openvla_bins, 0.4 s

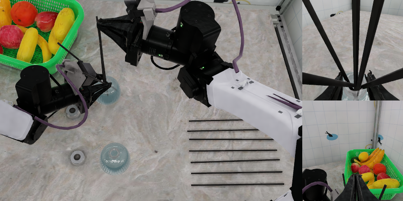R -93 -149 535, -95 -32 7, 31 -83 47, 3. L -126 -50 725, 80 -35 49, 54 77 -34, 29. Camera 708, 9 -45 -89

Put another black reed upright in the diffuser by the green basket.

126 129 135 126 129 127 0 128 128 128 128 128 128 51
